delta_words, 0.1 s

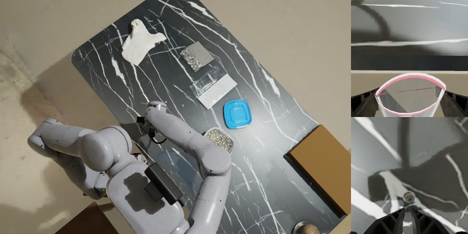R -109 1337 300, -16 98 9, -98 -17 10, 6. L -151 1394 143, 63 57 53, 65 -1 -76, 53. Camera 1351, 0 97 24, 100 0 0

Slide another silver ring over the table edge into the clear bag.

R left 3 near 15 tipnear 1 close 1 L right 0 close 10
